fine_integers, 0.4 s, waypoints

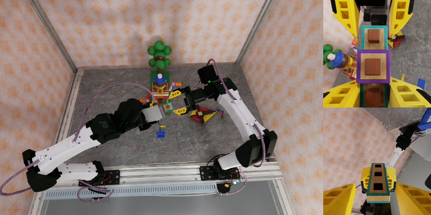R 226 -68 318, -13 93 -33, -83 -29 -48, 53. L 199 12 308, 57 -64 -52, -81 -33 -48, 31. Camera -175 4 956, 52 -3 -85, -5 -100 0
22634,-6832,31833,-17922,8585,7818,5321,19853,1159,30845,19791,-17431,14749,3106

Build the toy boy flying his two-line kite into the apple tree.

21634,-6571,32043,-17832,8354,8222,5328,19856,1162,30844,19885,-17368,14787,0
